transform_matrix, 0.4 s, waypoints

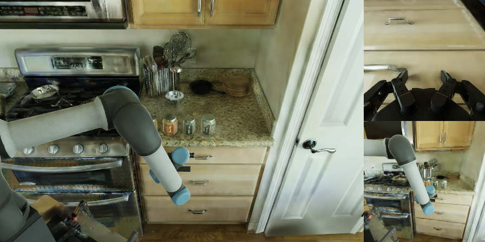R 771 -120 -94, 61 36 -71, -51 86 0, 75. Camera -99 -640 917, 68 40 -61, 51 -86 0
matrix: -0.610 -0.506 0.610 0.771 -0.358 0.863 0.358 -0.120 -0.707 0.000 -0.707 -0.094; gripper: 0.075

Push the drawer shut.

matrix: -0.611 -0.506 0.609 0.775 -0.358 0.863 0.358 -0.118 -0.706 0.001 -0.708 -0.094
